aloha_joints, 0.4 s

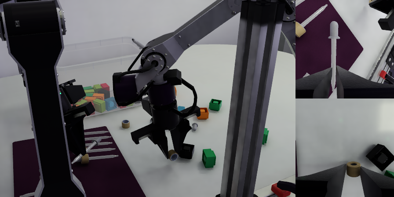R joints 56 122 84 -60 6 58, 211 -9 35, -1 -18 -98, -2 -98 18, 21. L joints -8 110 73 -75 20 49, 244 196 85, -39 -28 -88, -70 -52 48, 5. Camera -355 355 518, 79 -42 -46, -47 -88 0
[-0.134, 1.913, 1.275, -1.302, 0.341, 0.848, 0.06, 0.979, 2.126, 1.459, -1.046, 0.102, 1.005, 0.24]

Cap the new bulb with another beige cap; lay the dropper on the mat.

[-0.134, 1.913, 1.275, -1.302, 0.341, 0.848, 0.00, 0.980, 2.116, 1.459, -1.047, 0.104, 1.008, 0.00]
